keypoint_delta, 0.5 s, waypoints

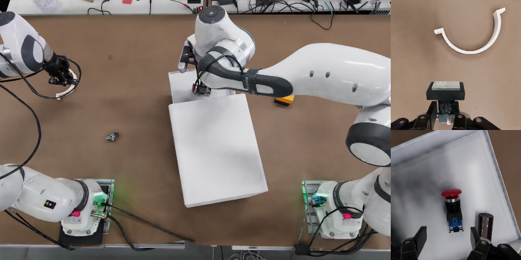R 29 822 470, -1 100 -2, 22 2 98, 64. L -566 880 531, 0 100 0, 15 -1 99, 23. Camera 1056, -2 95 32, 100 2 0

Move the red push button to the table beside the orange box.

R499561505512501507490498502 L500501501496499477502499522
